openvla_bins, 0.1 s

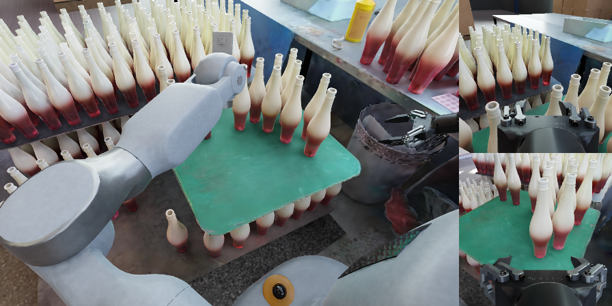R 451 -64 737, -69 7 72, 54 -62 57, 102. L 0 -256 772, 8 -36 93, 100 6 -6, 59. Camera 705, 0 -68 -74

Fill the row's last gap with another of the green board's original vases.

128 128 128 128 128 128 255 133 127 129 128 131 130 150
